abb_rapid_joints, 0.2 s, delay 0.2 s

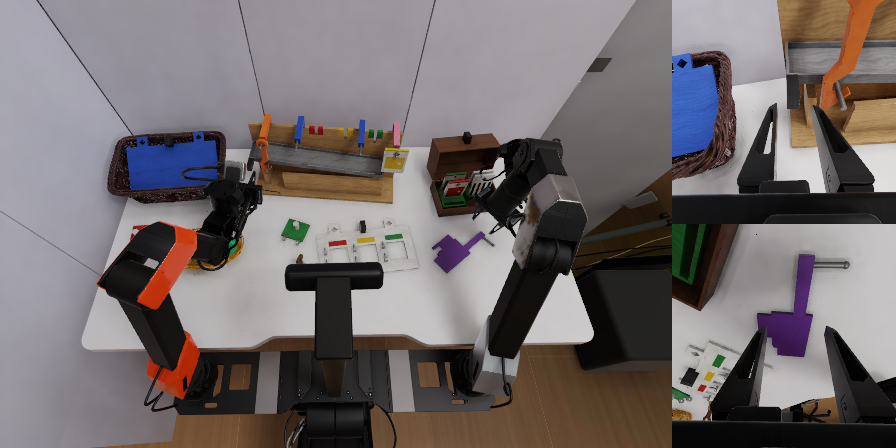R joints -10 117 -105 77 7 39, 326 -374 86, -1 10 -100, -76 -65 -6, 47. L joints -21 104 -39 -54 16 3, 449 217 137, 96 -6 -26, -9 -99 -11, 28. Camera -113 -1 855, 50 -1 -87, -1 -100 0
T_ROB_R: MoveAbsJ [-10.4,117.4,-104.8,77.3,6.6,39.2], vmax, fine, tool0;
T_ROB_R: g_MoveTo 46.7;
T_ROB_L: MoveAbsJ [-21.5,104.0,-38.8,-53.9,16.3,3.0], vmax, fine, tool0;
T_ROB_L: g_MoveTo 27.9;

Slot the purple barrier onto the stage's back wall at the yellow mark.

T_ROB_R: MoveAbsJ [-12.6,123.7,-111.6,83.6,7.5,38.6], vmax, fine, tool0;
T_ROB_R: g_MoveTo 45.9;
T_ROB_L: g_MoveTo 28.4;
